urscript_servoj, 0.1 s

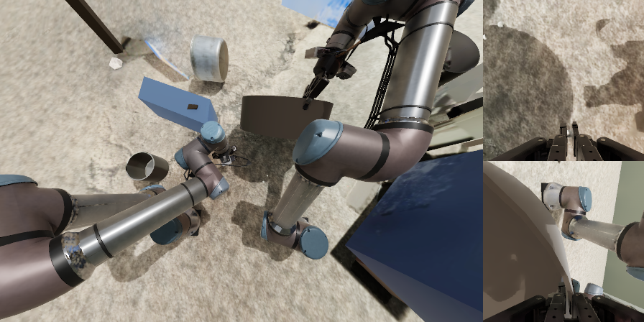R joints 77 -53 40 -16 -78 -98, 489 -221 396, -78 41 -47, -52 -2 85, 6. L joints 42 -94 129 -127 -90 -70, 366 92 112, 3 -2 -100, -39 92 -3, 8. Camera 152 -31 837, 25 5 -97, 6 -100 -4
servoj([1.3391, -0.9266, 0.7033, -0.2723, -1.3607, -1.7068]) # right
rq_move(239) # right
servoj([0.7298, -1.6378, 2.2534, -2.2143, -1.5715, -1.2302]) # left
rq_move(231) # left

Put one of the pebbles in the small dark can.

servoj([1.3387, -0.9228, 0.7060, -0.2780, -1.3578, -1.7067]) # right
rq_move(255) # right
servoj([1.0055, -1.6973, 2.2535, -2.1678, -1.5677, -0.9803]) # left
rq_move(255) # left
